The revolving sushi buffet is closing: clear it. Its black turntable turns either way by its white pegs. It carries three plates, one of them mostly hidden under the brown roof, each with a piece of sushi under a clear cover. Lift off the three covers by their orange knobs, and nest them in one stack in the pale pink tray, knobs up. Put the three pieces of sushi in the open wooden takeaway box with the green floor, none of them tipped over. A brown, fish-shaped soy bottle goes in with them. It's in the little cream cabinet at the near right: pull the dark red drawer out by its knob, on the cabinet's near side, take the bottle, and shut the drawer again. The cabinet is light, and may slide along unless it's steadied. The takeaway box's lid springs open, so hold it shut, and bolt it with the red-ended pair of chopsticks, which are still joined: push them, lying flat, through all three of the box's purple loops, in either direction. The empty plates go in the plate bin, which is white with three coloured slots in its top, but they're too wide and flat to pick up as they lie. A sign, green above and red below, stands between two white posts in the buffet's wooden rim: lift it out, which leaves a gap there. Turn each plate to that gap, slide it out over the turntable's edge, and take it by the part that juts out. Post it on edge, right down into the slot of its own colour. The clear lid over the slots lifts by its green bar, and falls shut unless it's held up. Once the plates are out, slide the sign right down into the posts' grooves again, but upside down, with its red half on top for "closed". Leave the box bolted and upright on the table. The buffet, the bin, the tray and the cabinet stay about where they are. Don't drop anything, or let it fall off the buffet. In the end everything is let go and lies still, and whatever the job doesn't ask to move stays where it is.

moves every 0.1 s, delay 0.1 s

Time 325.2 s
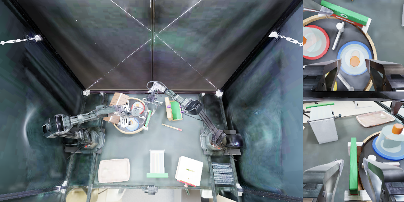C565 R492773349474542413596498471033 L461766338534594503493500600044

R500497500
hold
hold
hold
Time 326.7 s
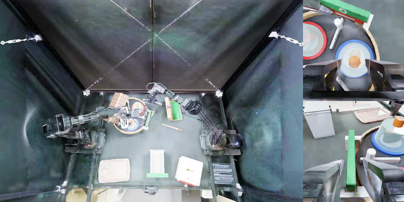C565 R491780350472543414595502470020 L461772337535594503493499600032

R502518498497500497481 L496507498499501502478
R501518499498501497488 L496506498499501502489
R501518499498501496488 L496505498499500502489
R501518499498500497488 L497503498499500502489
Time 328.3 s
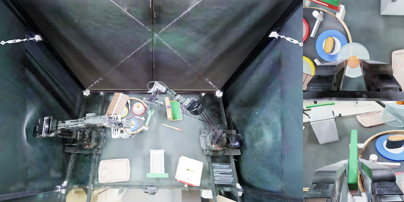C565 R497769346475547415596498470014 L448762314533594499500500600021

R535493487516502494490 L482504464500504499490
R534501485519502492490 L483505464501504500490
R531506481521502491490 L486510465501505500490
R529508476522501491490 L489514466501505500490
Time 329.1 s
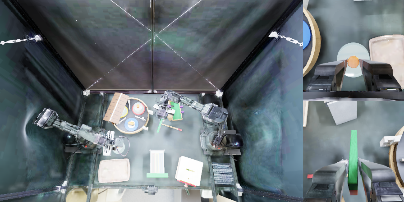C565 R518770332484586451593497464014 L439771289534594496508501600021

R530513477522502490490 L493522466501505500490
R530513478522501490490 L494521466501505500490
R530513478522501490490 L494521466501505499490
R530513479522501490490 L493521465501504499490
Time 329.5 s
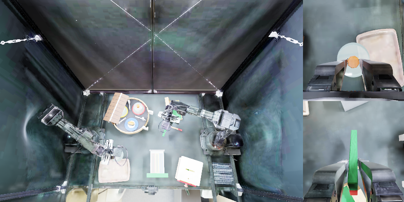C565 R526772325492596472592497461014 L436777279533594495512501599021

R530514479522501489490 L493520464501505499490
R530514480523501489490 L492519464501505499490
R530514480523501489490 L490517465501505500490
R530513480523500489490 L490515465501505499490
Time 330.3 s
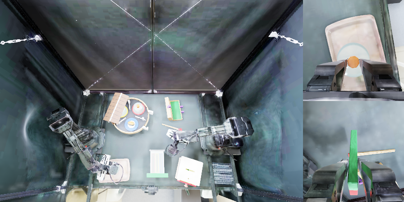C565 R545777309512596524590500455013 L429790259532595495519499598021

R518521494513499492490 L503501494
R514522497509499494490 L503499496
R513524499507500494490 L503498497
R512525498506500495490 L503497497
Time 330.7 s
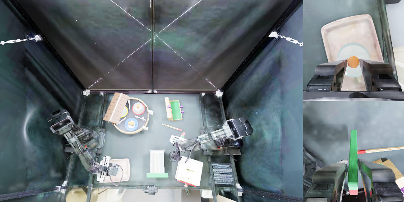C565 R551782306516593534589501455013 L429791258532595494519500598021

R510523498505499495490 L502497497
R508520500504499495490 L502497498
R506519502503499496490 L502497497
R506518503503499496490 L502498498
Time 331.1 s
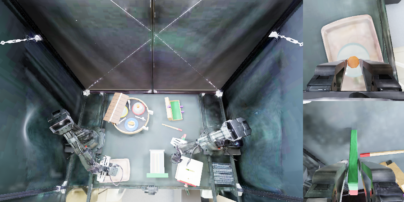C565 R552786304517592535589501455013 L429791258533594494519499598021

R505517503503499496490 L501498498
R505518503503499496490 L501498498
R505517503503499496490
R505514504503499496490
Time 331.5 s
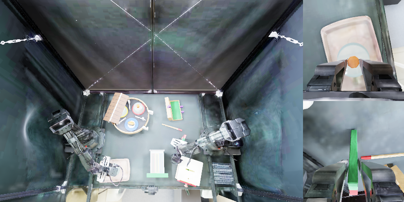C565 R553789304517592536589501455013 L430791257533594493520500598021

R505511504503499496490
R505510504503499496490
R504509504503499496490
R504509504503499497490
R505509505503499496490
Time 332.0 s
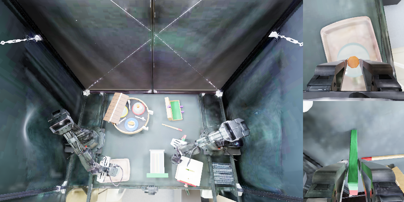C565 R553790304518592536590500456013 L430790257533594493520500598021

R504507504502500497490
R503507503
R504507502501501497490
R504507503
R504506502 L499505501
R503505501 L499508501
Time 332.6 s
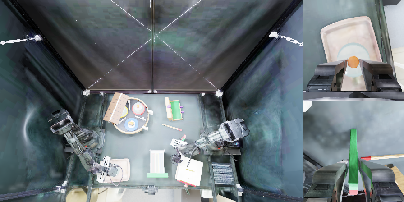C565 R553790304517591538590501457013 L430790257533594493519500598021

R502503500 L497516502
R501502500 L495522505
R501502500 L495520506502501501524
R501502500 L496515506502501501524
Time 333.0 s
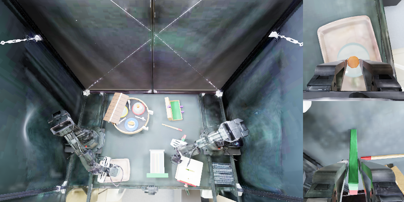C565 R553790304518591538590500456013 L430795257534594492520501598027

R501502500501501498538 L496511506502500501517
R501502501501501499538 L495508505
R500502501500500499529 L496506505
R499501500500500500510 L496505505
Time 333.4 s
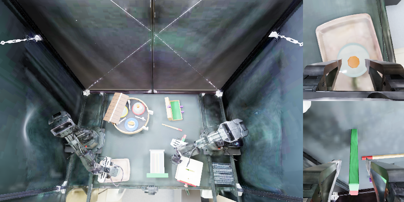C565 R553790304520590538589499455049 L430796257534594492520501598043

L496506506
L497505506
L497504504
L499502502
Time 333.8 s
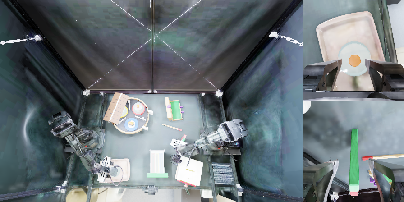C565 R553790304520590538589499455050 L429797258533594494520500598043

L499497502
L499491501
R499496499 L500477502
R498492496 L502465502
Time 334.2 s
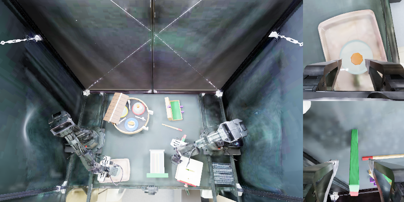C565 R553790304520590538589499455050 L428793259532594495520498598043

R494478491 L507459506499499499500
R492465485 L509461513499497500500
R493459480 L514470523500495500500
R496458478500499502500 L515478528500494501500
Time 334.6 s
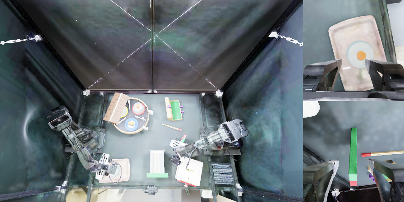C565 R551782300521590539589499455050 L430784264532595496519497598043

R498468483 L513485522499495501500
R506477480500499505500 L514485523499495501500
R513482477501499507500 L515484527500494501500
R520487471501497510492 L518483534500492501500
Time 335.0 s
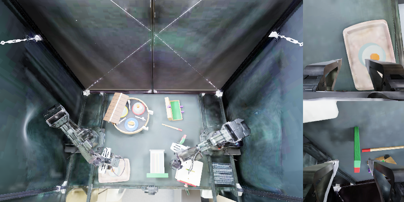C565 R553773292516590541590504456049 L434779275529596500513496599043

R526493470501496510492 L518482535500491501500
R530497472502497510495 L518482536499491501500
R530499472502497509500 L518482535499491500500
R530500473502497509500 L518482535499491500500
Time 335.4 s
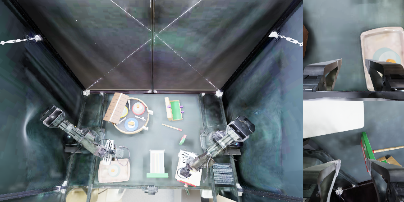C565 R562772281504590543590516459043 L439775288527596503503496600043

R530500473502497510500 L518482535499491500500
R530500474503497510500 L519483536498492500500
R530500473503496509500 L520483536498492500500
R530499474503496509500 L521485537498492500500
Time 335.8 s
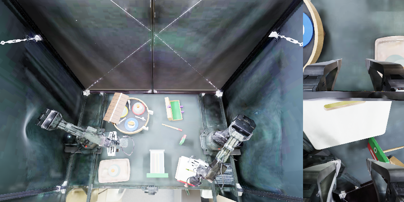C565 R571772272493589545589526462043 L443771299525597505496496600043

R530500474503497509500 L522487536498492500500
R525502473504497509500 L523489537498493499500
R519503469504497509500 L523489537498494499500
R510503465503497510500 L523489537498495499500
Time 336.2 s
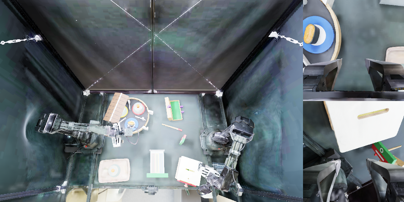C565 R580773262482586549587537466043 L449769312524597505488498599043

R504504462503497510500 L523489537498496498500
R499505460502497510500 L523489538499497498500
R496505458502497510500 L524488538499498497500
R495504459502498510500 L523489539499498497500
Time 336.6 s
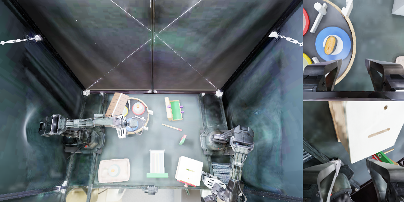C565 R580776247470580551583549472043 L457767326523597504486499599043

R495504459502498511500 L521489540499499496500
R491506463502498511500 L519490541499499496500
R487507466502497511500 L518491541499499496500
R478509472501498511500 L518492542500500495500
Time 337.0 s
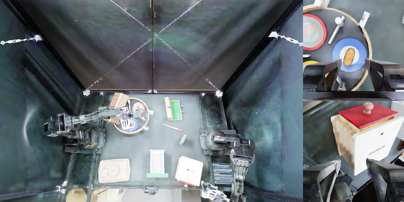C565 R577780235459574553577559477043 L462766339525597503486500599043

R471511478501498511500 L517492542500501495500
R466513483501498510500 L518491543500501494500
R464514487501499510500 L517491543501501494500
R466515494500500508500 L516491541501502494500
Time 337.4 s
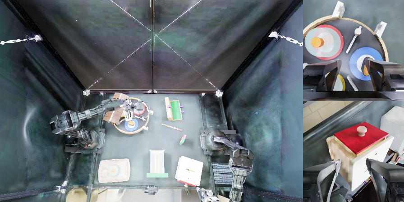C565 R568785229451569554572566481043 L466766351527596502488501599043

R472514499500500506500 L515491536501502495500
R478511502499500505500 L513491531501502495500
R486505502499500503500 L509491519501501496500
R490503505 L508492516501501496500
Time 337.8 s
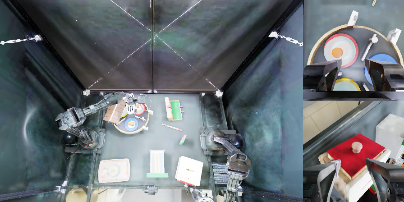C565 R561790229447567553570570482043 L469767361529596502491501600043

R492504508 L507493515501501496500
R492504508 L507493516501501496500
R492504508 L506493516501500496500
R493503508 L507493514501500496500
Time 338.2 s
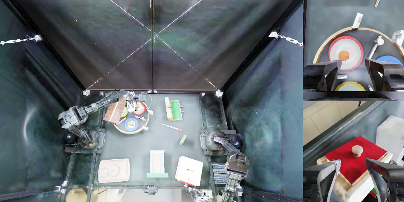C565 R560792230447567553570569482043 L470768364530595501494501600043

R494501506 L506491511502500496500
R495500506 L505493510502500496500
R496499504 L506494510502500496500
R496499505 L506496510501500496500
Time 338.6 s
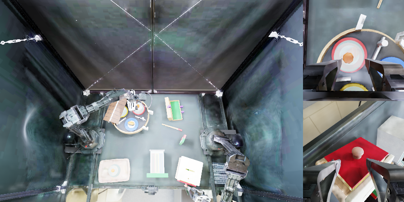C565 R559794231447567553570569482043 L471769366531595501494501600043

R496498505 L505495508501500497500
R496498505 L504492507501500497500
R497497504 L504490506501500497500
R497497504 L503490506501499497500
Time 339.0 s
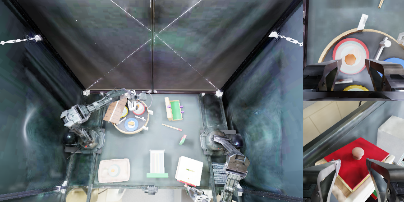C565 R559794231447567553570570482043 L471770367531595501495501600043

R497497503 L503489505501499497500
R498497502 L503490505501499497500
R500497501 L503491504501499497500
R500496500 L502494502
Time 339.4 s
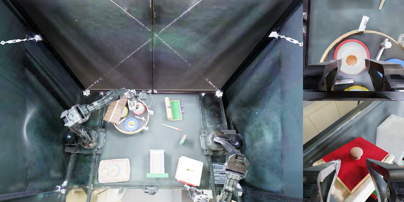C565 R558794232447566554569570482043 L472768368533595501494501600043

R500497500 L501495501
R500497499 L501496501
R500498499 L500497501
hold
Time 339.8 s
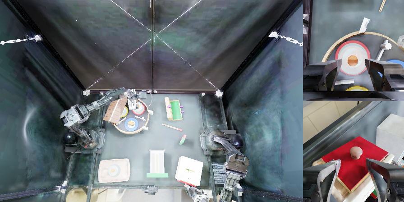C565 R558794232447566553569570481043 L472767368534594502494500600043

hold
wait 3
R498498497499500501500 L499503500
R496496495 L499506499
R493498496498500501500 L498513497
